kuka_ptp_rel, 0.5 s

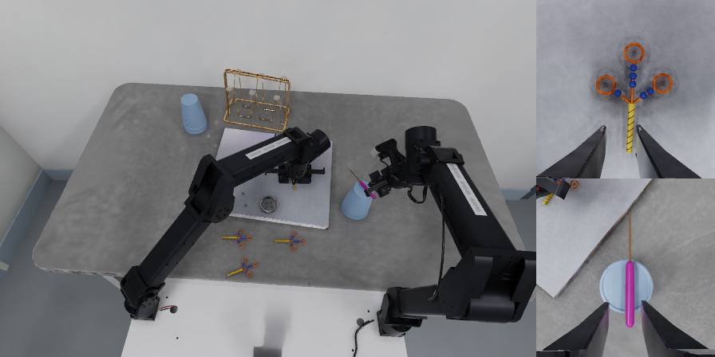R joints -1 77 64 -53 -16 -31, 310 -263 166, 38 26 -89, 55 -84 -1, 23. L joints -46 145 132 -68 -12 -48, 387 -55 40, 23 2 -97, 5 -100 -1, 20. Camera -166 2 853, 57 2 -82, 6 -100 2

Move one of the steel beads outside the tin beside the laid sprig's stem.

R: GRIP(24.0)
L: PTP_REL {A1 8.29, A2 -20.11, A3 -32.79, A4 6.17, A5 3.72, A6 -20.62}
L: GRIP(11.6)
